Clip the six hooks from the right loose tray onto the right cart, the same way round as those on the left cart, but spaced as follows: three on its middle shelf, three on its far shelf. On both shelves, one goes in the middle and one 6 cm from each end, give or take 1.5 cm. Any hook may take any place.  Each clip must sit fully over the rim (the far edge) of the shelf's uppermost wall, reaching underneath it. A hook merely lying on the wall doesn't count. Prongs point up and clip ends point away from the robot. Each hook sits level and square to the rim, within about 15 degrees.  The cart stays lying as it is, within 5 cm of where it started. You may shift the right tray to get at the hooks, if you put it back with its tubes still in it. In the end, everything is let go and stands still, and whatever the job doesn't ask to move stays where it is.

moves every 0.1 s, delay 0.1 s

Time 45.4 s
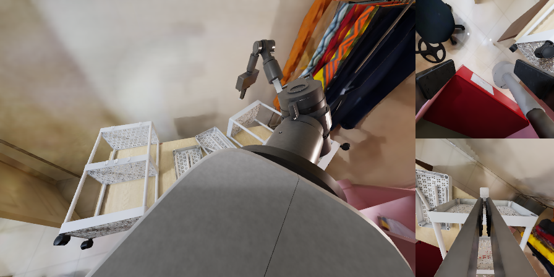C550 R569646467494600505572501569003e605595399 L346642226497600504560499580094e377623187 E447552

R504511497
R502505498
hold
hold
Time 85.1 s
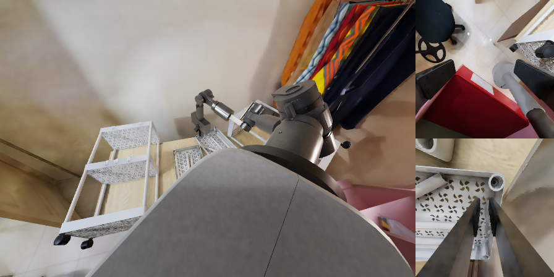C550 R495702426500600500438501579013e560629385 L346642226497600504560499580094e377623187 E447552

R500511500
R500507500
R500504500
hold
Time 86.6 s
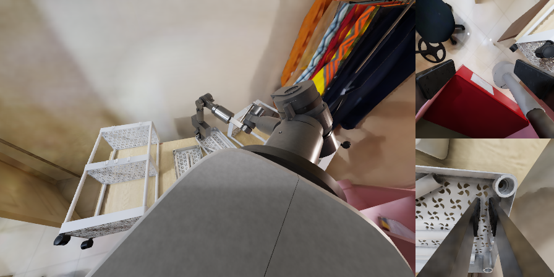C550 R495706424500600500438500579012e561631383 L346642226497600504560499580094e377623187 E447552

R501500497
R500497499
R499494500
R496494504
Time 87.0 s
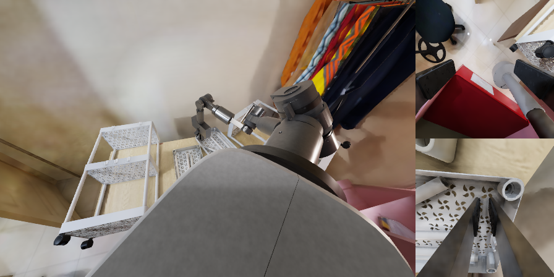C550 R496706422501600499438501578012e561631383 L346642226497600504560499580094e377623187 E447552

R494496507
R495498505
R497498504
R499499502
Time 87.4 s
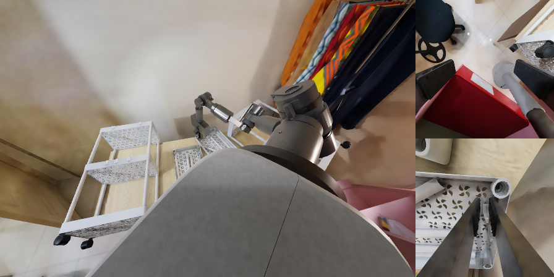C550 R494704425500600499439501579012e559630384 L346642226497600504560499580094e377623187 E447552

hold
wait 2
R505500504
R509499508
R510499508
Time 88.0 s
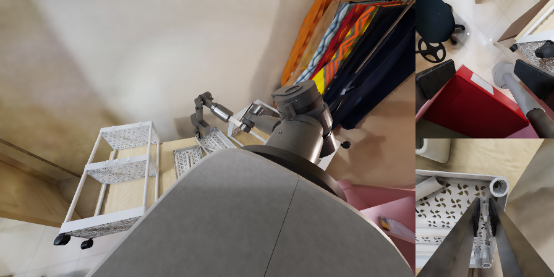C550 R495704426501600499439501579012e560629384 L346642226497600504560499580094e377623187 E447552

R509499508
R507500506
R504500504
R502500503
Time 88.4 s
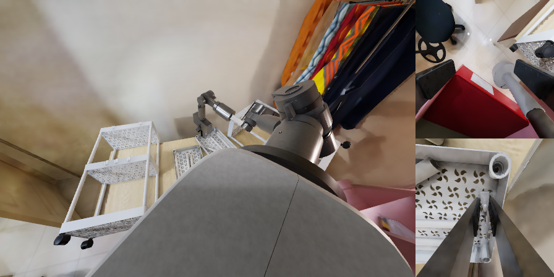C550 R498704429501600499439501579012e562628385 L346642226497600504560499580094e377623187 E447552

R502500502
hold
hold
R500499500500500500495
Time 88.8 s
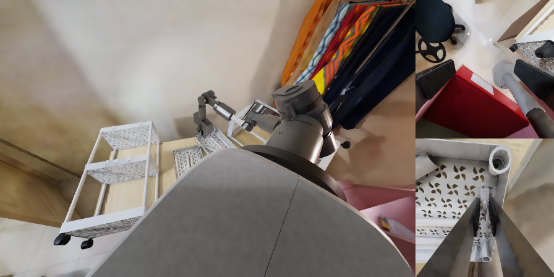C550 R499704429501600499439501579012e562628385 L346642226497600504560499580094e377623187 E447552

R500500500500500500495
R500500500500500500495
hold
hold
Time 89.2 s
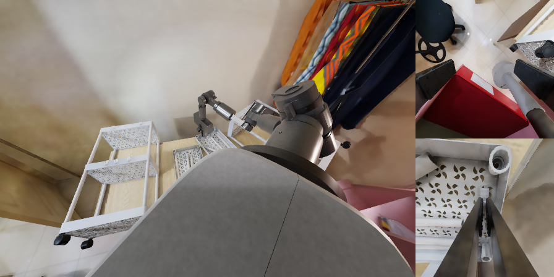C550 R499704429501600499439501579004e562628386 L346642226497600504560499580094e377623187 E447552

hold
hold
R500500500500500500507
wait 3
R500493500
R501487499
R502475499
R503466499
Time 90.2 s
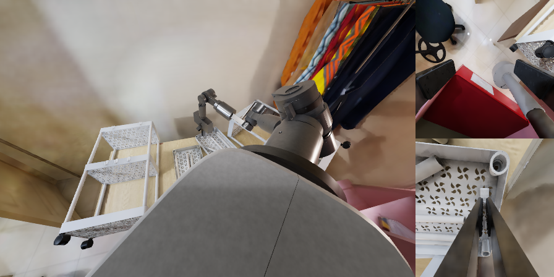C550 R500698429501600499438501578004e563627387 L346642226497600504560499580094e377623187 E447552

R502462500500507501500
R501460501500513501500
R500456501500518501500
R500453501500522502500
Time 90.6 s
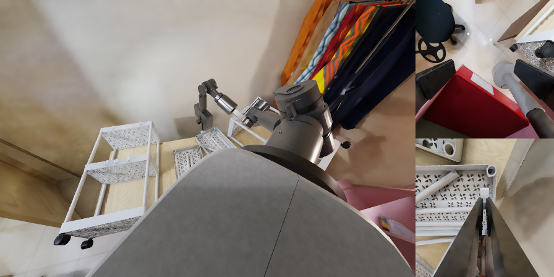C550 R500681428499600499453500588004e563623390 L346642226497600504560499580094e377623187 E447552

R501450501501523502500
R502450502501523502500
R506453503500523502500
R511452505500523502500
